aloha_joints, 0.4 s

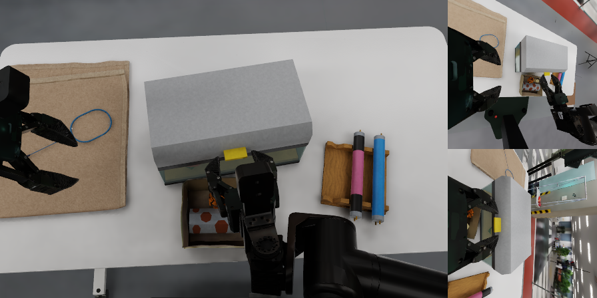R joints -31 -37 70 -125 -62 15 -71, 444 -18 144, 87 14 -46, 15 -99 -1, 64. L joints -77 81 -75 -120 38 40 -61, 403 256 226, 6 -50 -87, -99 -16 2, 63. Camera 152 5 824, 41 0 -91, -2 -100 -1
[-1.351, 1.418, -1.317, -2.091, 0.658, 0.691, -1.057, 0.66, -0.536, -0.651, 1.230, -2.180, -1.085, 0.266, -1.241, 0.67]

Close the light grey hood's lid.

[-1.351, 1.418, -1.317, -2.091, 0.658, 0.691, -1.057, 0.68, -0.537, -0.671, 1.213, -2.245, -1.115, 0.300, -1.285, 0.68]
